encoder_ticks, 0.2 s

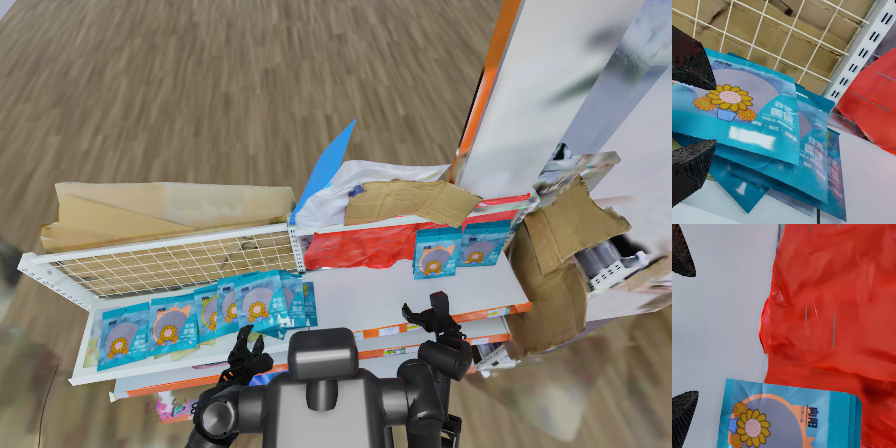R joints 19 -7 -27 -154 16 73 57, 372 -335 154, 78 21 -59, 25 -97 -2, 95. L joints 67 31 8 -156 -39 26 -12, 295 251 118, 85 -14 -51, -52 -45 -73, 48. Camera -111 -39 1375, 56 -1 -83, -5 -100 -2
2270,1969,1738,298,2235,2875,2693,95,2806,2400,2140,268,1607,2348,1912,48

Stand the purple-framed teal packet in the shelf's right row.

2270,1969,1738,298,2235,2875,2693,95,2644,2466,1908,260,1330,2522,1751,47
